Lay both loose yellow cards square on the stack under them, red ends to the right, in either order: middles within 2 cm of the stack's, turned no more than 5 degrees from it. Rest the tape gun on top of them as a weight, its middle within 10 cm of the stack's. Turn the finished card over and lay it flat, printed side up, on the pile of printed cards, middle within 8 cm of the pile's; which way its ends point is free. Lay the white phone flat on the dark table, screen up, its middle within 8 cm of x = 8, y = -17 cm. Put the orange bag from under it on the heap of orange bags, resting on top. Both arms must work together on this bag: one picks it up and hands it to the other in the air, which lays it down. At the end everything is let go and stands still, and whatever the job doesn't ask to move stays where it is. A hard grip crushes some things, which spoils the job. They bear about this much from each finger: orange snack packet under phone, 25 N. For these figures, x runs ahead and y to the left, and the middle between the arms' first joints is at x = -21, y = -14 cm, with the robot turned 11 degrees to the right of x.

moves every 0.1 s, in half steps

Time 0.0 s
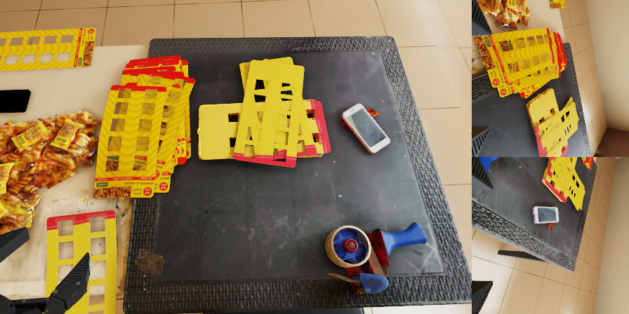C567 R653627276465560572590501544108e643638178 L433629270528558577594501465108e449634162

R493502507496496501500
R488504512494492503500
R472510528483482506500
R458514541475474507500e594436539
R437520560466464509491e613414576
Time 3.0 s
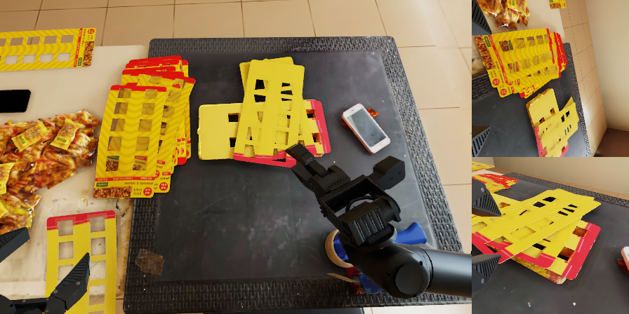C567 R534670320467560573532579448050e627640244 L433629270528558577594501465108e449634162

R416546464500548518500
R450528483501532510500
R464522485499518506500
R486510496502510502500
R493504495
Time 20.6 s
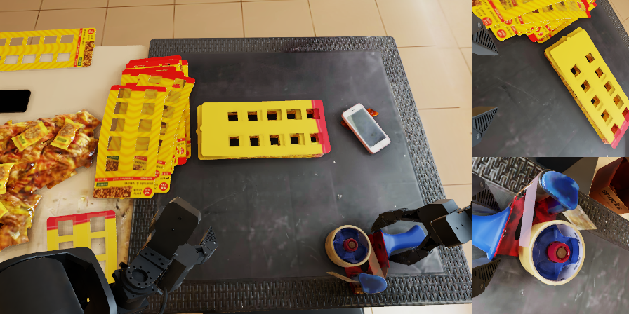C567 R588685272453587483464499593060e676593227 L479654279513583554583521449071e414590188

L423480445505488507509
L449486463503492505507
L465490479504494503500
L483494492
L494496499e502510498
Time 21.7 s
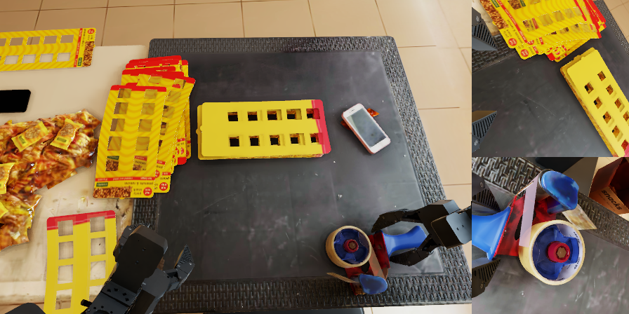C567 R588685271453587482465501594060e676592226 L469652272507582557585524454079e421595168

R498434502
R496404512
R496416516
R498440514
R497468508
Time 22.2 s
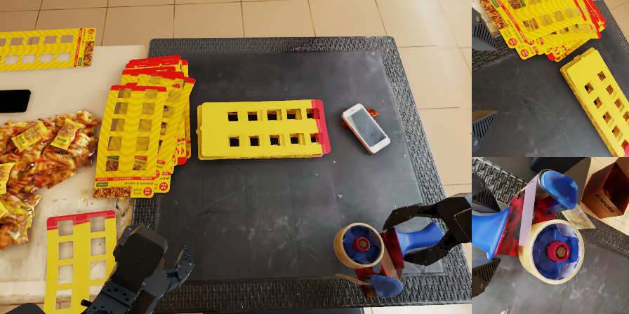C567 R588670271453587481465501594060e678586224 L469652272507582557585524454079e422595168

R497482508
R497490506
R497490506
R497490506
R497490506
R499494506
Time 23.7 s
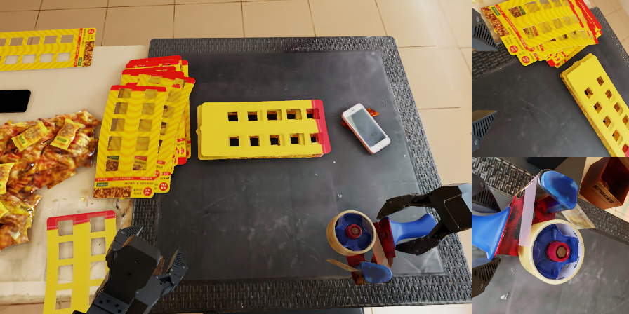C567 R583668278453587485471501596060e675590230 L464651270505578562585530456077e428588158

R423492592502522502490 L425530387512520532491e653198402
R413492603502524500490 L412540349512528542493e674248423
R408490608502526500490 L412556318514532548489e661322446
R406488608502526502490e409572590 L413566300519534551492e629394459
R408490608502526502490e400566583 L418580289523534552488e590466460
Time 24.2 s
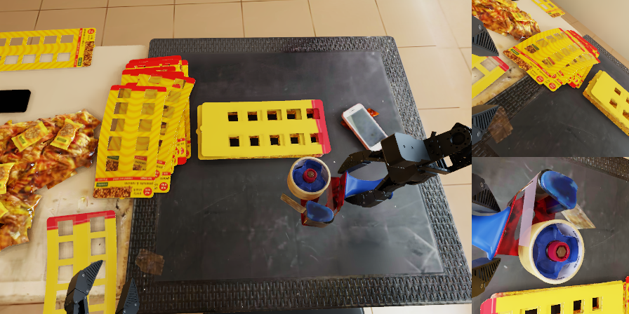C567 R562667304451587497494500600060e657606252 L442655253491563577564562456064e450557142

R405492604499526504490 L427594284527532550491e559526456
R407492604500526502490 L434604291532526549488e533582452
R408488610500528500490 L435606315534520547492e514622456
R409490606500526500490 L436598352536514543490e504644468
R411492605500526500490 L437586388537510539493
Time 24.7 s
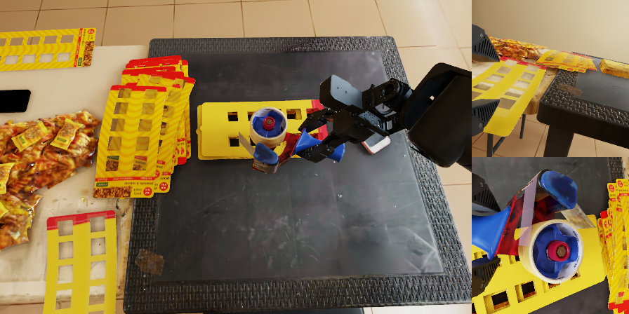C567 R539666331451587509518500598060e630612269 L426675213488530595521594473049e457577134

R425502591500524500490e384504534 L450568422532508535491
R435510576500520500490e398502522 L460560438524504528494
R458534543498512502490 L473540460516502518495
R479552519 L481530475509502511500
R497550506 L491514489503502505500
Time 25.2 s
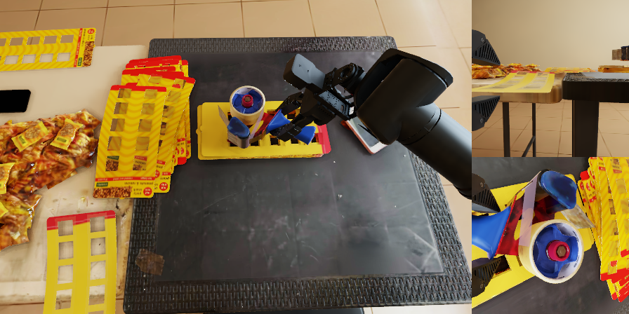C567 R528672345452586515530500595060e612614273 L418685201488511599501599490041e455598136

R500540498 L498506498
R498526498
R498522498
R498514498500500498527
R498508498500500498527
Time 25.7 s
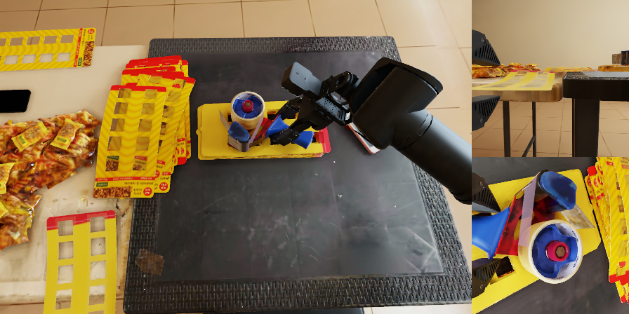C567 R528676345452587515530500595068e611616272 L418685201488511599501599489041e454599136

R498506498500500500524
R500506500500500498511 Le508506497
R502506498 Le508506497
R503506496 L496498501
R502504498
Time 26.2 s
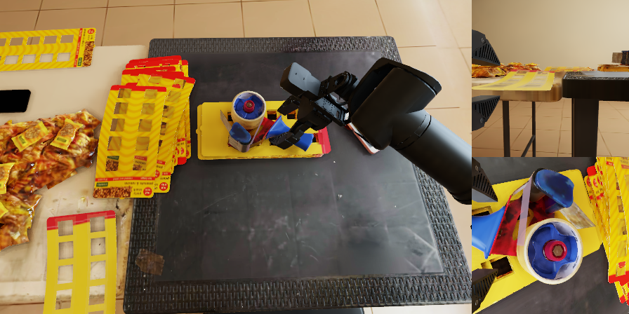C567 R528676345452587515530500595085e611616272 L419685201488511599502599489041e455599136

R500504498
hold
hold
hold
hold
R506490499 L499508510
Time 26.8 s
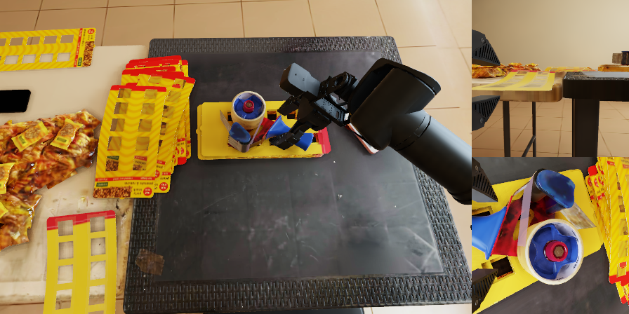C567 R528677345453587515530500595085e611616272 L418685201488511599501599489041e455600136

R512480498 L498514518
R529456494498504498500 L495518534
R546436492499506496500 L494522544
R574444492493520481500 L495514548
R598468489486536468500 L497508548
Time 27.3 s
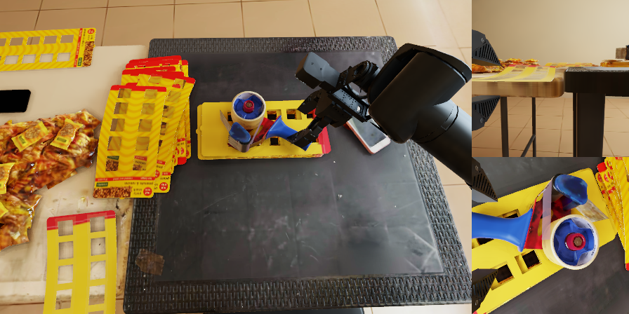C567 R542669341465593514541502591085e616611274 L417690210488512599502599489041e454604138

R610482491492542473500 L498502540502500500495
R618494494497542479500 L497500534502500500495
R663502502502550486506e610440495 L497500520502500500461
R695502503505558491506e629480469 L499498508502500502463
R707504504510562501506e652510440 L500498502500500502474
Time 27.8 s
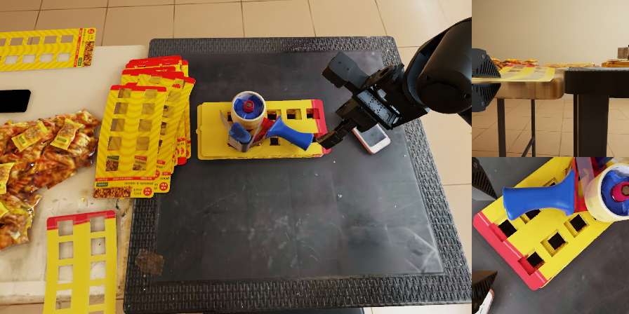C567 R564670340479596521564497577090e627603274 L416690215488510599501599490004e454606139

R705510506512560512500e663526414 L500498500500500500493
R673516504512548516500e644520411
R621520501508530513500
R555512497505514511500
R538508499503508505500
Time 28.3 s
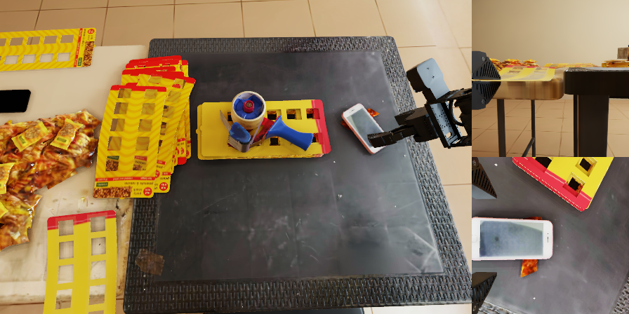C567 R595673341478591534584499554092e652606258 L416690215488510599501599490002e454606138

R516500502
R506498501
R500496502
R502496502
R502494502
R502494502
hold
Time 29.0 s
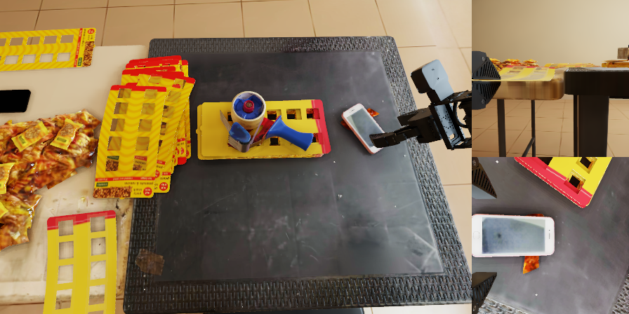C567 R597673341478591535584500554092e654606257 L416690215488510599501599490002e454606138

hold
L500484500
L500470500
L500438500
L500414500
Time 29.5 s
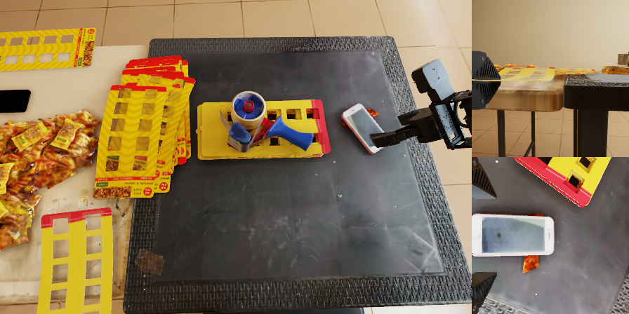C567 R597673342478591536585500553092e654606257 L416682215488510599502599490002e455599136

L500426500
L500450500
L500476500
L500492500
hold
